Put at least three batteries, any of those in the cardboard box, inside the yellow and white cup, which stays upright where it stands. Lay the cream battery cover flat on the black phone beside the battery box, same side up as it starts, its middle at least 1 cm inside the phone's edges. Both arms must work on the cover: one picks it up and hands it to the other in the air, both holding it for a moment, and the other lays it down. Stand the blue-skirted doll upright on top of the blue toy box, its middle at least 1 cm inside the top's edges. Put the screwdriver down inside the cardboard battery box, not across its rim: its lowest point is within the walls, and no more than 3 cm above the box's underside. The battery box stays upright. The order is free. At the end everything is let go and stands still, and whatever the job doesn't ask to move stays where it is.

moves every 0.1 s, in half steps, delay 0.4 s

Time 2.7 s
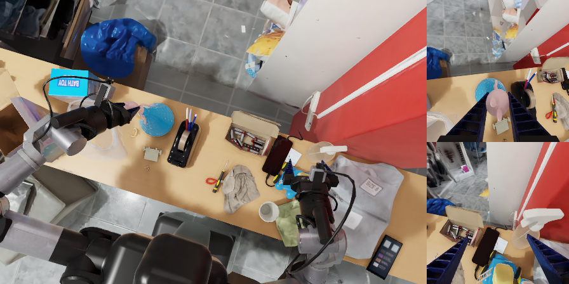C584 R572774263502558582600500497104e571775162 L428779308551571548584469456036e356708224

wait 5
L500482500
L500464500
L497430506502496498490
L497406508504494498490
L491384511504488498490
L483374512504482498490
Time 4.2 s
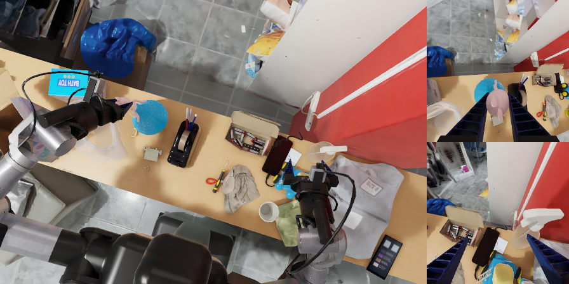C584 R572774263502558582600500497104e571775162 L426763308548572550587469462036e354709222

L425400526502474498490
L410416530502474498490
L396442533502474498490
L390458532504474498490
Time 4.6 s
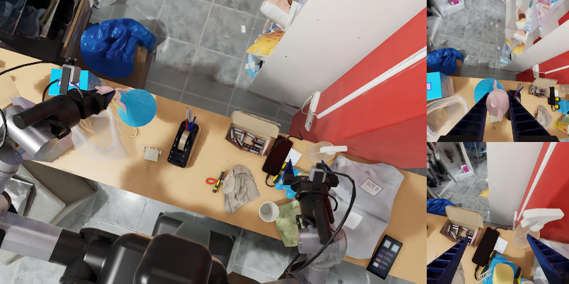C584 R572774263502558582600500497104e571775162 L418735311537572559593469478036e356705222

L384478531502476498490
L384488533502478496490
L380496533500478498490
L382498531500478498490
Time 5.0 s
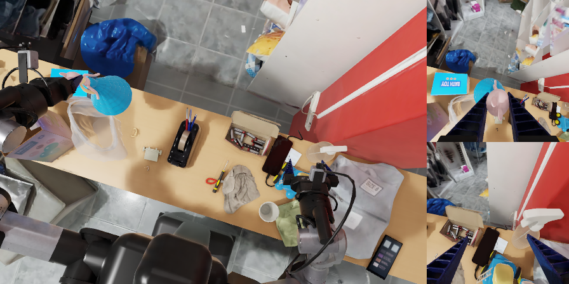C584 R572774263502558582600500497104e571775162 L401722316527572564595469494036e358702222

L398502529500480498490
L411508526500482498490
L446520516500488500490
L475530505
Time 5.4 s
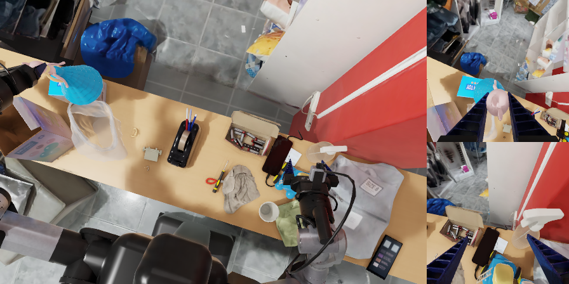C584 R572774263502558582600500497104e571775162 L376719323516571569595469509036e358702222

L496520502
hold
L504496502
L504496500
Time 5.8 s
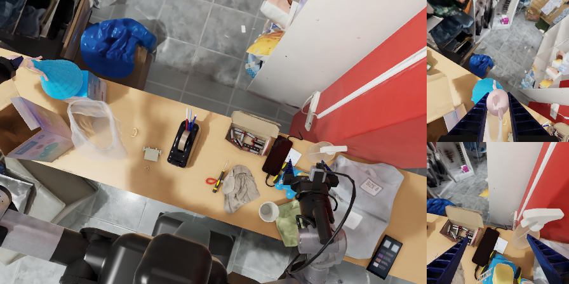C584 R572774263502558582600500497104e571775162 L358723328508571570593469521035e359701224

L504496500
L504496500
L502496500
L502496500
L502496500
L502496500
L502496500
L502496500
L502496500
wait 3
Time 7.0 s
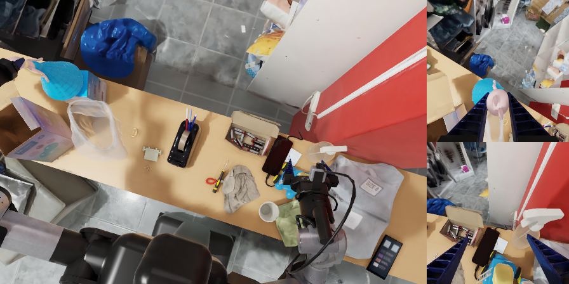C584 R572774263502558582600500497104e571775162 L357725328508571570593469521035e358702223

L502510500
L502522500
L500528500
L500528502
L498518500
L498508500
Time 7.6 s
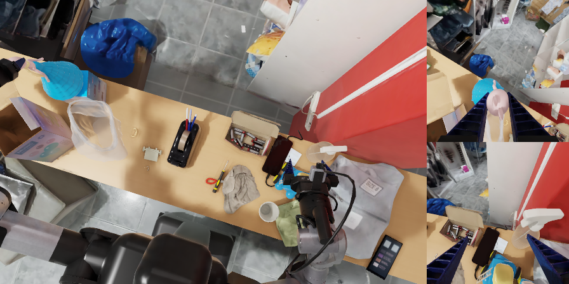C584 R572774263502558582600500497104e571775162 L357725328508571570593469521035e357703223

L498508498
L498508498
L498508498
L498508498
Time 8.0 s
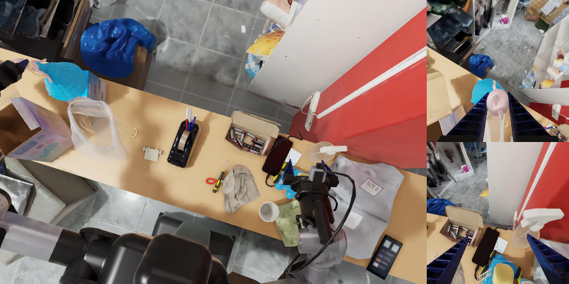C584 R572774263502558582600500497104e571775162 L358728328508570571593469520035e356705222

L498508498
L498508498
L496508498
L496508498
L496508498
L496508498498500500529
L496508498498500500529
L496508498498498500524
L498504500500500500506
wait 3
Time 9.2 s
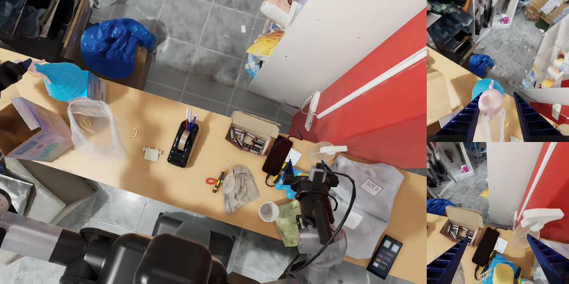C584 R572774263502558582600500497104e571775162 L358729328508571570593469521060e356706222

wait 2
L498488486
L497474472
L501450452
L503436434500500500500
L538480430492508501500
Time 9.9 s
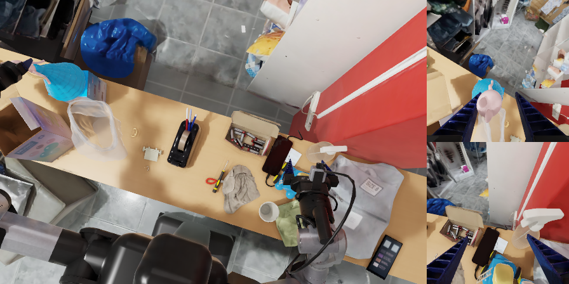C584 R572774263502558582600500497104e571775162 L357729328508570571593469520063e355706222

L570532431484514502500
L581572443477516505500
L586584455479516508500
L581596459477514507500
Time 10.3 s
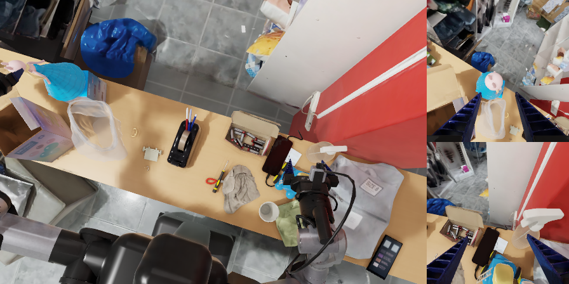C584 R572774263502558582600500497104e571775162 L358722316508572568593470521063e353708219

L581596459475516505500
L581594457475516507500
L581594457477514507500
L581594457477516507500
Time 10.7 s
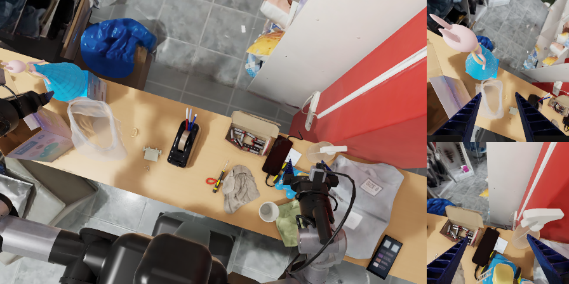C584 R572774263502558582600500497104e571775162 L372733306512581558595474516063e351713217

L579596457477516509500
L579596457477514509500
L578596454477514509500
L578596454477514511500
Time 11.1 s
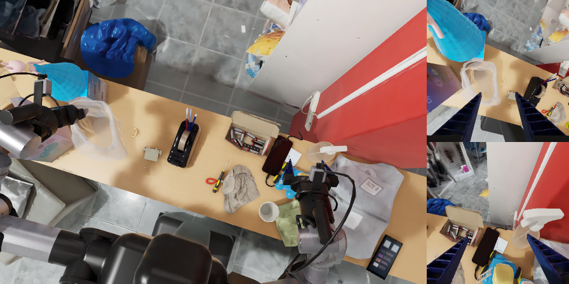C584 R572774263502558582600500497104e571775162 L392755296515591540598480509063e352712219

L578596454477514511500
L571596456479514512500
L569596457479514512500
L561596463479514510500
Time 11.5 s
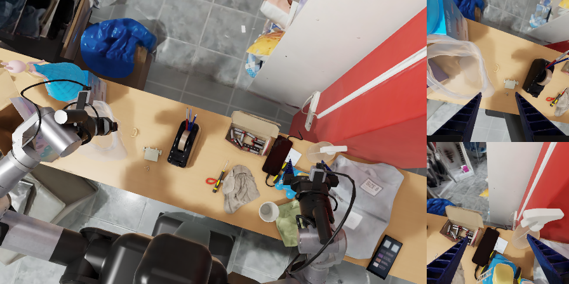C584 R572774263502558582600500497104e571775162 L408772289513596525599486502063e357705224

L553594472481512508500
L538594480485510508500
L528594485487510509500
L513592491487508507500
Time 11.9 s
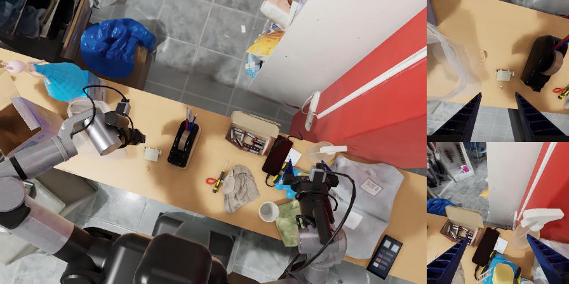C584 R572774263502558582600500497104e571775162 L424792280507599508600493493063e374696237

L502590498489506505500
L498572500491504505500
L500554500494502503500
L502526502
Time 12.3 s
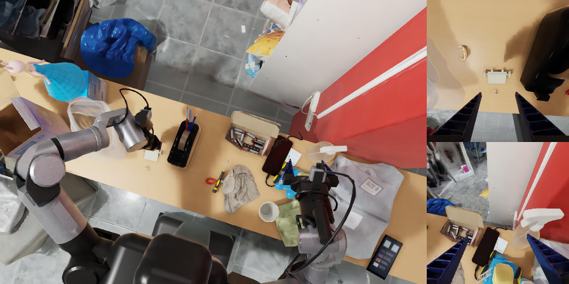C584 R572774263502558582600500497104e571775162 L434814274501600495599498484063e392702251

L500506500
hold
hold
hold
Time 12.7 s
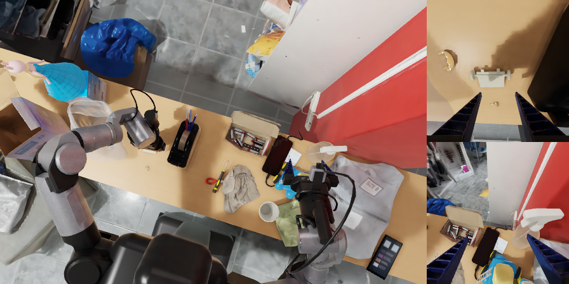C584 R572774263502558582600500497104e571775162 L433827274498599490598500481063e399710257

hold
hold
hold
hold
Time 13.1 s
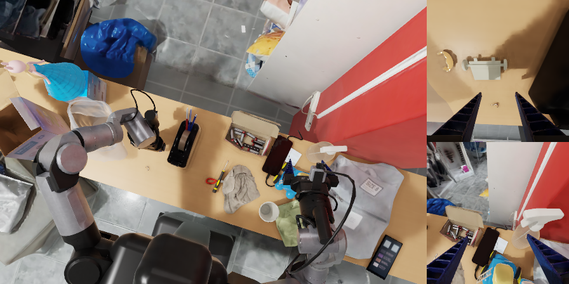C584 R572774263502558582600500497104e571775162 L433828274498599489598500481063e399711257

L496500518500500500525
L490500535500500500525
L482506554500500500513
L477510564
L485522543
L494536515
L500534500
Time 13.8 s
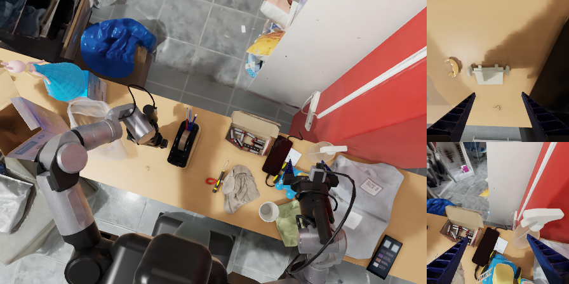C584 R572774263502558582600500497104e571775162 L432828279499599489598499481086e399713258

L498526500
L500514500
L498506498
hold
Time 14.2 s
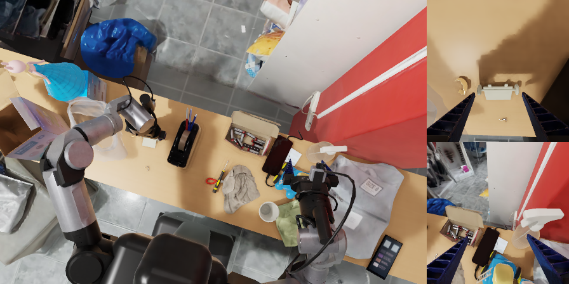C584 R572774263502558582600500497104e571775162 L430832286499599490598499481087e400718259

hold
hold
R500500500500500500467 L500502500500500502460
R500500500500500500467 L500502500500500502460
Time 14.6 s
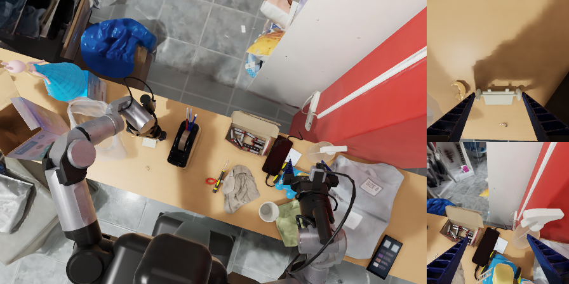C584 R572774263502558582600500497104e571775162 L430835286499599489598499481087e401721260

R500500500500500500481 L498502500500500500460
L498502500500500500460
L498502500500500500460
hold
hold
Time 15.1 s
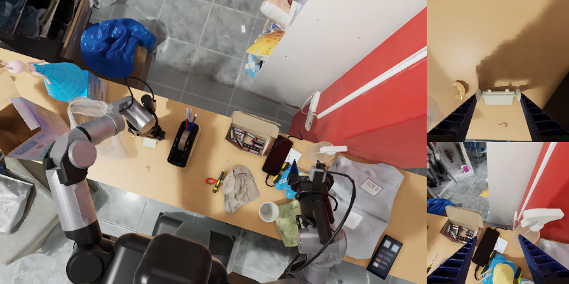C584 R572774263502558582600500497074e571775162 L430835286498599489598500481075e401721260

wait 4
L498484498504492500490
L498466500506486501490
R482502502493508505500 L504434500510476499490
R463506506487514511500 L506414499514464500490
R428506512478522516500e533446562 L528406485512448499490
R408512516471532523500e531426596 L549406473508434501490
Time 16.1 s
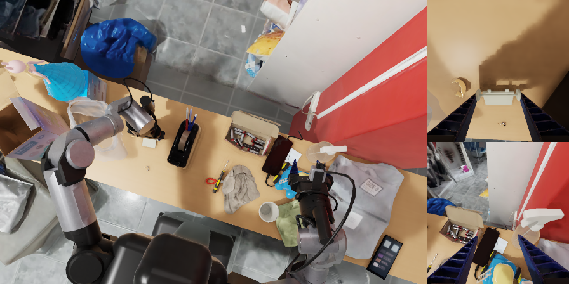C584 R572774263502558582600500497072e572775163 L430833286499600491599500485075e400718259

R387514517463538524500 L564414467502430500490
R375516520458542530500 L569424463500428500490
R369512523458542532500 L569436461500426498490
R379516521456546529500e459388616 L569444461499428494490
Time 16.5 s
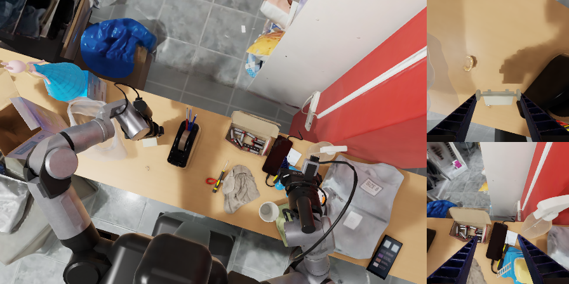C584 R562776264507568573597512480072e575768173 L434816285500600499598500521075e396704254

R379516521458544530500 L567458463497428490490
R377516520458544530500 L566466465497428488490
R376522510456546533500e415474575 L565476463496430485490
R377526502456548533500 L565484463496430483490
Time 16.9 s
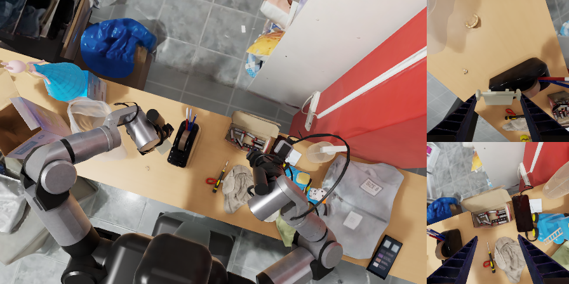C584 R535780267507589546580522445072e572749200 L448801277502600499571499571075e401693248

R390532492460544530500 L558490466496434483490e514476479
R401534483465538526500 L554492468496440483490e519476476
R429526486474528519500e481500510 L543494473498456486490
R451518488482520516500e498490504 L526496481499468492490
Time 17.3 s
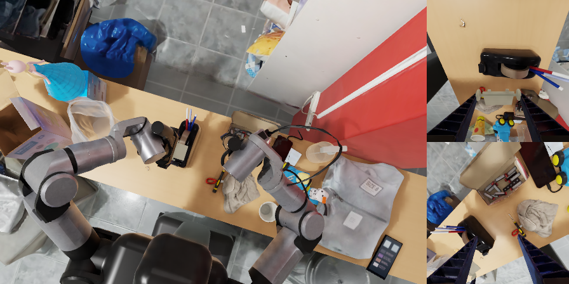C584 R512784270496598519555518418072e558740217 L461795270512599500528497596075e405686244

R484510498493512505500 L511498491498484496490
R498506500
hold
hold
